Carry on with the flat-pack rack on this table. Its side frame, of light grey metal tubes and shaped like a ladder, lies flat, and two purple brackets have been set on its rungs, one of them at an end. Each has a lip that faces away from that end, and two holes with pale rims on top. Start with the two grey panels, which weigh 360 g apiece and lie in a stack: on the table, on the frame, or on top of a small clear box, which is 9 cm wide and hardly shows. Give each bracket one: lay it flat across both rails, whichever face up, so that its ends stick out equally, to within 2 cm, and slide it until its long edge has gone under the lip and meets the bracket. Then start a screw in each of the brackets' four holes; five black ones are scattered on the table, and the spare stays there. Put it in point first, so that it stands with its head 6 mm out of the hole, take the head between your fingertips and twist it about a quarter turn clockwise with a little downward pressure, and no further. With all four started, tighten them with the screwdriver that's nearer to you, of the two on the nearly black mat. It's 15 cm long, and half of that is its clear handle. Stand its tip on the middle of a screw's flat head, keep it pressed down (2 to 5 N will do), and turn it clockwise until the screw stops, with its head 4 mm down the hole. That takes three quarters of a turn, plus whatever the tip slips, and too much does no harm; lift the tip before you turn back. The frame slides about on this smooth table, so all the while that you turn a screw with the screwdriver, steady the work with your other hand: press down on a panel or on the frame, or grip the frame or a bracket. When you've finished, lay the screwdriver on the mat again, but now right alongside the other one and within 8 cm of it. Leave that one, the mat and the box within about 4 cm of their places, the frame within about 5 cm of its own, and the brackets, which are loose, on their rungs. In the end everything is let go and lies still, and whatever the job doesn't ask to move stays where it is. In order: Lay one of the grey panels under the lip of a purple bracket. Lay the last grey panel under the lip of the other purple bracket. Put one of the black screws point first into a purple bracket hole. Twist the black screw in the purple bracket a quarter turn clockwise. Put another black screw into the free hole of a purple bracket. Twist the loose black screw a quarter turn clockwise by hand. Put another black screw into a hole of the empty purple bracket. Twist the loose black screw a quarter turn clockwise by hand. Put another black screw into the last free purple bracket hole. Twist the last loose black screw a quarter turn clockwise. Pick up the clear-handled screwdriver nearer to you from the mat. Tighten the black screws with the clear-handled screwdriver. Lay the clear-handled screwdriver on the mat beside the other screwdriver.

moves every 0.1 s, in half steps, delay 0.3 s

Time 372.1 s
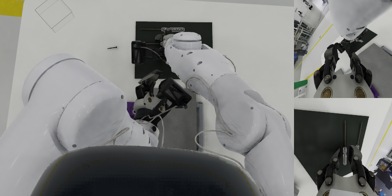C579 R509764345479588541500458591023e548654265 L506708304525540588570555455029e474608269

R519422477
R515430482
R510448489
R504474495
R502488501
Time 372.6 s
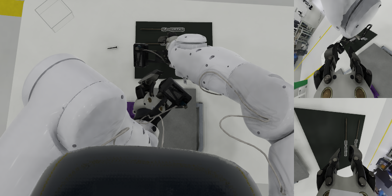C579 R512753340479589541499458591024e557640269 L506708304525540588570555455029e474608269

R501496503
R501496503
R499496502
R499496502
hold
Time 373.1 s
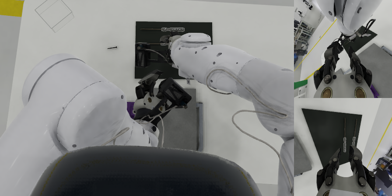C579 R513749339479589541499458591024e560634270 L506708304525540588570555455029e474608269

hold
hold
hold
hold
hold
hold
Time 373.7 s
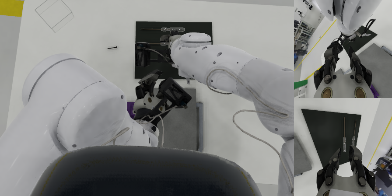C579 R513748339479589541500458591024e560634270 L506708304525540588570555455029e474608269

hold
hold
hold
hold
hold
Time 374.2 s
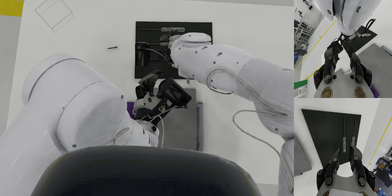C579 R513748339479589541500458591024e560634270 L506708304525540588570555455029e474608269

hold
hold
hold
hold
hold
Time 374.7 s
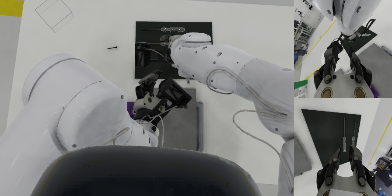C579 R513748339479589541500458591024e560634270 L506708304525540588570555455029e474608269

done
